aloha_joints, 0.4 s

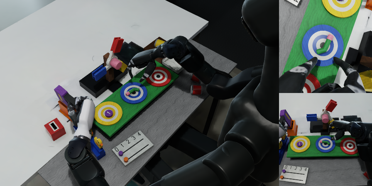R joints -47 0 5 3 -65 15 67, 504 10 119, -4 37 -93, 93 36 10, 31, tips 12 95 169, 13 144 186, -2 93 119, -22 96 123, -41 100 123. L joints -33 45 -22 19 124 5 48, 566 273 160, 96 0 -27, 4 -99 13, 21, tips 31 109 164, 32 153 173, 30 105 106, 50 108 102, 68 113 99. Camera -67 579 1036, 43 -45 -78, -72 -70 0
[-0.574, 0.788, -0.385, 0.324, 2.163, 0.082, 0.833, 0.22, 0.031, 0.109, 0.164, 0.032, 0.153, 0.173, 0.030, 0.105, 0.106, 0.050, 0.108, 0.102, 0.068, 0.113, 0.099, -0.824, 0.000, 0.095, 0.050, -1.135, 0.260, 1.176, 0.32, 0.012, 0.095, 0.169, 0.013, 0.144, 0.186, -0.002, 0.093, 0.119, -0.022, 0.096, 0.123, -0.041, 0.100, 0.123]

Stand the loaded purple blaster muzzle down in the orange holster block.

[-0.566, 0.789, -0.393, 0.292, 2.208, 0.062, 0.809, 0.00, 0.031, 0.109, 0.165, 0.032, 0.153, 0.173, 0.030, 0.105, 0.106, 0.050, 0.108, 0.102, 0.068, 0.113, 0.099, -0.824, 0.000, 0.095, 0.050, -1.135, 0.260, 1.176, 0.30, 0.012, 0.095, 0.169, 0.013, 0.144, 0.186, -0.002, 0.093, 0.119, -0.022, 0.096, 0.123, -0.041, 0.100, 0.123]
